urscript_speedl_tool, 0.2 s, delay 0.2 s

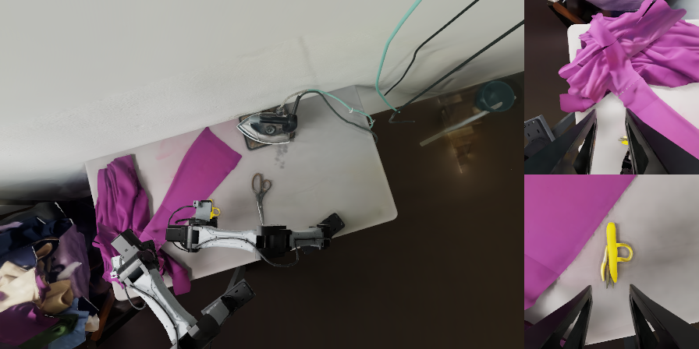R -213 1167 -62, -1 99 17, 100 1 2, 51. L -395 1041 -171, -31 95 -10, -28 1 96, 40. Camera 1236, 0 99 11, 100 0 0

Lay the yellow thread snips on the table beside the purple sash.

speedl(in_tool([0.003, 0.017, -0.024, 0.00, 0.01, 0.00]), a=5) # right
rq_move(120) # right
speedl(in_tool([0.000, 0.000, 0.000, 0.00, 0.00, 0.00]), a=5) # left
rq_move(151) # left
